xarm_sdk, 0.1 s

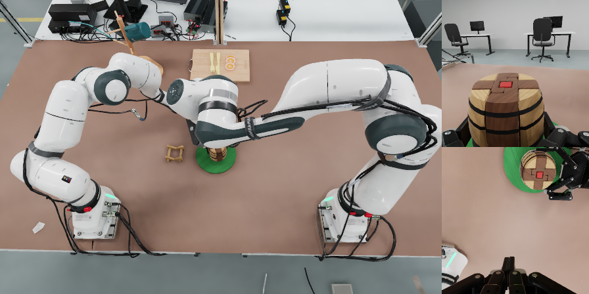R 185 -66 303, 15 -48 -87, 95 30 0, 4. L 223 6 67, -93 -28 -24, -29 96 -1, 84. Camera -281 -27 1123, 44 2 -90, 2 -100 -1
right.set_servo_cartesian([185.1, -66.1, 302.6, 179.8, 30.1, 107.5])
right.set_gripper_position(35)
left.set_servo_cartesian([223.4, 6.0, 66.9, -177.8, -76.1, -165.3])
left.set_gripper_position(793)

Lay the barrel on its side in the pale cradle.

right.set_servo_cartesian([185.0, -66.0, 302.6, 179.8, 30.1, 107.5])
right.set_gripper_position(40)
left.set_servo_cartesian([224.1, 24.9, 96.6, -174.6, -69.4, -168.3])
left.set_gripper_position(413)
